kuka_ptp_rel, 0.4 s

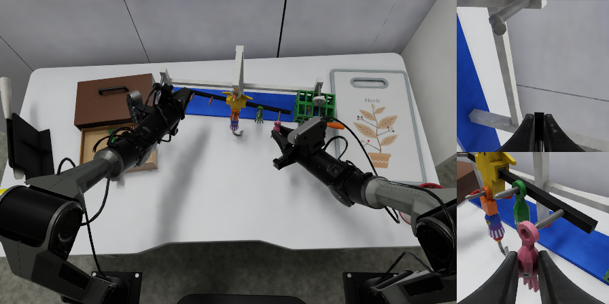R joints 22 97 -31 -19 -41 10, 358 -97 136, 74 59 -33, 59 -80 -9, 15. L joints -15 102 -50 18 -30 -102, 453 133 169, 86 -41 -30, 29 -8 95, 7. Camera 3 -5 844, 40 4 -92, 0 -100 -4

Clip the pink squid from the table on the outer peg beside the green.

R: PTP_REL {A1 -1.15, A2 0.83, A3 -1.59, A4 -1.95, A5 0.49, A6 1.23}
R: GRIP(0.0)
L: GRIP(0.0)
